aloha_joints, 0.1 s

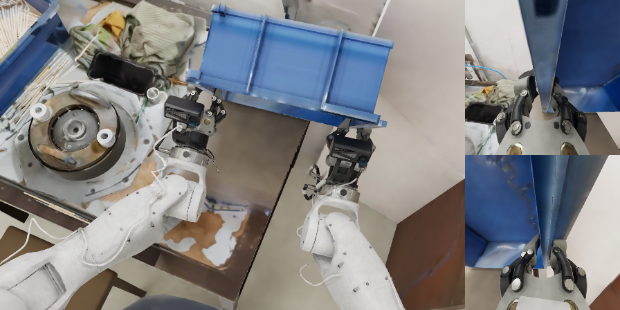R joints -37 -74 14 -57 -23 32 -41, 650 -76 191, 96 14 25, 14 -99 0, 11. L joints -118 72 130 -71 53 36 31, 607 222 200, 96 12 26, 13 -99 -2, 21. Camera 180 -4 996, 34 14 -93, 38 -92 0
[-2.068, 1.254, 2.276, -1.246, 0.920, 0.630, 0.541, 0.18, -0.641, -1.291, 0.244, -0.993, -0.405, 0.558, -0.711, 0.10]

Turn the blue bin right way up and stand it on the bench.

[-2.070, 1.249, 2.275, -1.258, 0.924, 0.638, 0.534, 0.00, -0.632, -1.287, 0.243, -1.005, -0.411, 0.564, -0.713, 0.00]
